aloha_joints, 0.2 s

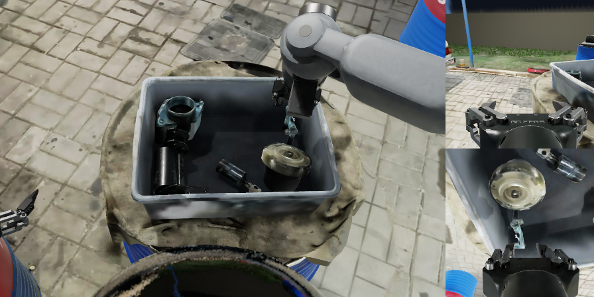R joints -134 -56 95 88 -12 23 -67, 615 -196 138, 38 -8 -92, 23 97 2, 40. L joints 109 -61 -75 -134 -43 34 23, 424 338 148, 92 -27 -28, -27 -96 1, 102. Camera -1 4 848, 58 -6 -81, -3 -100 5
[1.911, -1.062, -1.310, -2.332, -0.753, 0.585, 0.395, 1.00, -2.336, -0.976, 1.666, 1.538, -0.203, 0.404, -1.166, 0.39]

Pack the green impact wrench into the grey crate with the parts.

[1.911, -1.062, -1.310, -2.332, -0.753, 0.585, 0.395, 1.00, -2.363, -0.974, 1.648, 1.530, -0.229, 0.403, -1.152, 0.38]
